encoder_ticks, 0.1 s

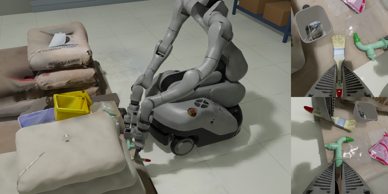R joints -24 4 -49 -46 -29 -31 32, 513 76 -9, 30 28 -91, 94 -22 24, 18. L joints 14 25 51 -51 -25 55 -21, 519 250 -9, 14 -8 -99, -50 -87 0, 14. Camera 910 1481 1320, -29 -77 -56, -94 35 0
1779,2091,1486,1527,1717,1692,2408,18,2209,2338,2630,1473,1762,2675,1814,14

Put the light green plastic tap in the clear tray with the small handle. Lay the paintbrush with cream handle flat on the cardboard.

1779,2091,1486,1527,1717,1692,2408,0,2215,2326,2608,1472,1748,2689,1841,0
